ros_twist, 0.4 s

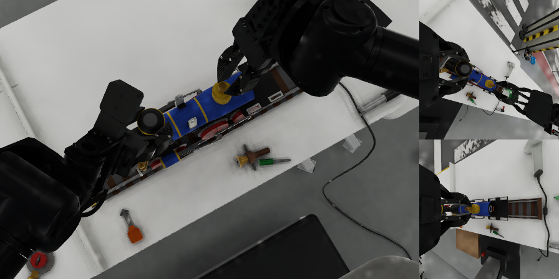R 454 -149 202, 0 38 -92, -100 3 1, 22. L 462 5 203, 28 -51 -81, -88 -48 0, 49. Camera 216 34 1101, 18 -11 -98, -52 -86 0

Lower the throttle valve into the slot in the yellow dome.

right_twist: {linear: {x: -0.003, y: -0.016, z: 0.020}, angular: {x: -0.06, y: -0.16, z: 0.62}}
right_gripper: {position: 0.023}
left_twist: {linear: {x: 0.000, y: 0.000, z: 0.000}, angular: {x: 0.00, y: 0.00, z: 0.00}}
left_gripper: {position: 0.006}
